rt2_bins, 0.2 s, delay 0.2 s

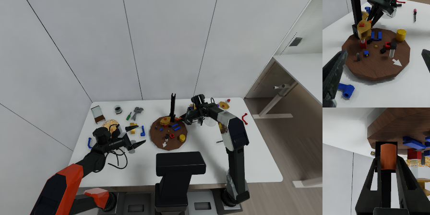R 421 -102 70, 23 65 -72, -94 33 0, 17. L 262 135 188, 44 -88 -19, -89 -45 2, 91. Camera -75 21 831, 62 0 -79, -3 -100 -2

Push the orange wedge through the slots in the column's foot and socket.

0 128 128 128 128 128 128 255 128 128 128 128 128 128 0
